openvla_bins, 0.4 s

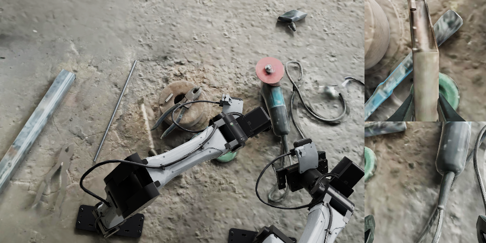R 309 110 947, -24 -40 89, 94 -34 10, 98. L 122 26 973, 3 -8 100, 99 14 -2, 22. Camera 1049, 0 -27 -96

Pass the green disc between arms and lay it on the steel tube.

98 125 138 140 116 105 255 92 113 129 128 128 128 0
